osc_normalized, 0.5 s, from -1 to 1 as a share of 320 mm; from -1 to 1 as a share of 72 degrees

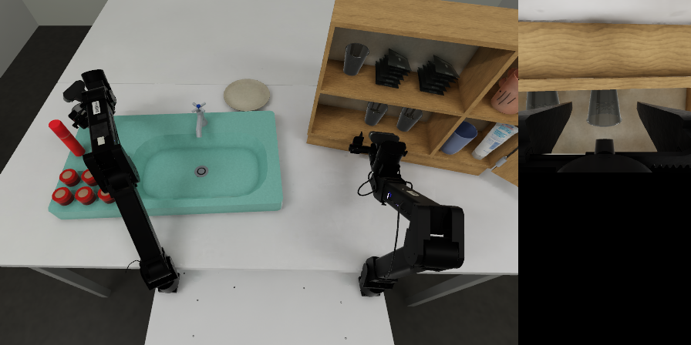R 436 -343 95, 96 -14 -23, 14 99 1, 81. L 515 635 113, 31 75 -59, -93 38 0, 64. Camera -193 29 837, 54 1 -84, 1 -100 0

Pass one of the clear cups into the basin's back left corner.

[0.000, 0.000, 0.000, 0.000, 0.000, 0.000, -0.88, 0.001, 0.000, 0.002, 0.000, 0.000, 0.000, -0.25]
